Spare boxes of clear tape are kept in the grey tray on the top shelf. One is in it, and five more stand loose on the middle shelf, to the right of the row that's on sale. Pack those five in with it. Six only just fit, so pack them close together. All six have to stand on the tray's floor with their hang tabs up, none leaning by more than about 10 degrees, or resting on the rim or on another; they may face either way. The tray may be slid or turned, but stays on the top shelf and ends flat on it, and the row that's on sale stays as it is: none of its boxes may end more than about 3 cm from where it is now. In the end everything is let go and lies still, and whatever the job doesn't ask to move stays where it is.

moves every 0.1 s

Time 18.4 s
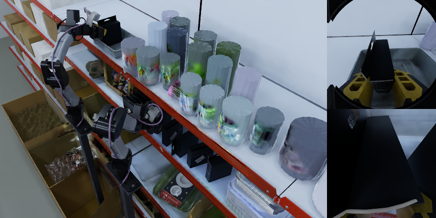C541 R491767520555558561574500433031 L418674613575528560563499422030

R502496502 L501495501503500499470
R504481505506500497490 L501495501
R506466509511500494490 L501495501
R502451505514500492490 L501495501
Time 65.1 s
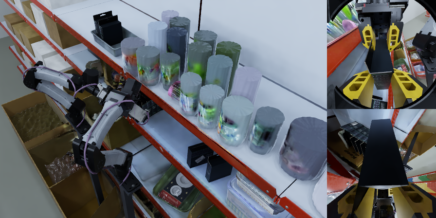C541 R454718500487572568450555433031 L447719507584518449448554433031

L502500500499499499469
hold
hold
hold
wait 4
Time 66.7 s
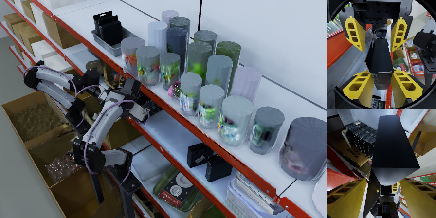C541 R455716502488570571450557435067 L448722507584519450448552432031

R499499493498499500500 L494483504500501493490
R500492490499499500500 L489473507499501490490
R501483484500499499500 L484462510499502485490
R502477478500498498500 L482457511499503483490
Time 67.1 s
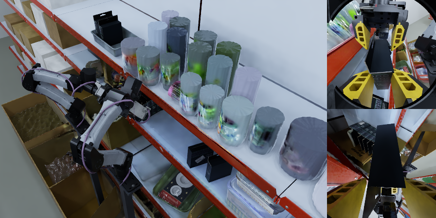C541 R456711501491567574450561439067 L445715509586510450453554430031

R506486473498497494500 L477459516500505483490
R510497471495496491500 L471461519502507483490
R519515469493495483500 L463464517506510483490
R527523469492495476500 L456468509509513484490
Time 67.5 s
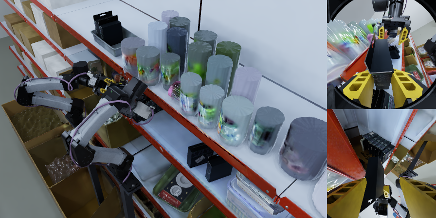C541 R465707494505566575456569442067 L438704520588495453466561428031

R535534468490493467500 L453461498512515486490
R538543469487491462500 L453452491514514488490
R542549468482490459500 L460432486511512490490
R546548467479490456500 L469420486508509491490
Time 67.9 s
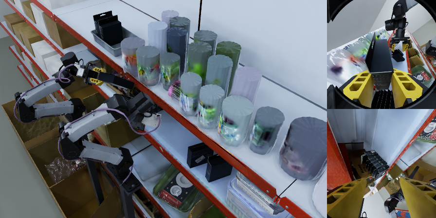C541 R479720484530568567480573435067 L427688522585488449472572437031

R550547463475491455500 L481415489502506492490
R552546460471491456500 L493417497497503494490
R554543458467490457500 L502417506491500495490
R556539458465489459500 L506415511488498494490
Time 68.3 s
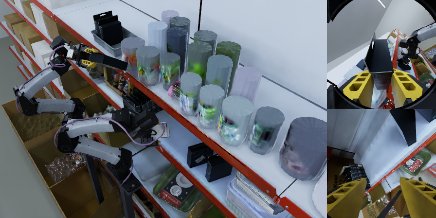C541 R495736471556566551508556418067 L424661520580481444474574438031

R556531461464488461500 L509414518484495494490
R556524464464487463500 L510413524481492493490
R551515472467487468500 L511418534477486495490
R546511478471488473500 L512423543474482497490
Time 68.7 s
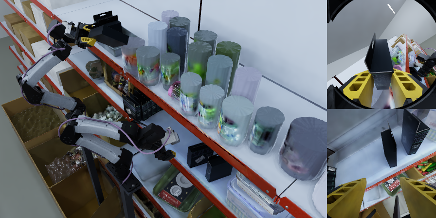C541 R511745461571559538530524408067 L427635526581468450482566427031

R534504486477491479500 L509444555472474503490
R524501490483493484500 L508464565470468508490
R513501493489496490500 L503495570468464514490
R506503495493498495500 L498515569468462517490
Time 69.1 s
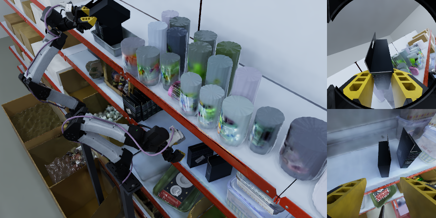C541 R519745458578552535539504408067 L427621540592464484504549413031

R501507496496500499500 L495531572466462519490
R498510497497500501500 L492537573466462518490
R496512497498501503500 L492540579467463517490
R495513497498501504500 L492542584468464517490
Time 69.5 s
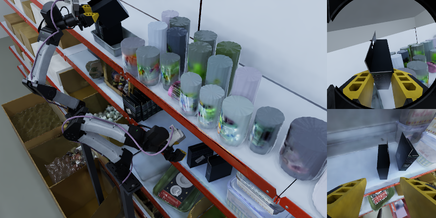C541 R520744458579550535540501408067 L425626560594479526531524408031

R495513497498501504500 L494541587471467516490
R495513498498501504500 L494540584474470515490
R495512498499501504500 L496543573477475514490
R495512498499501504500 L495542562480479514490
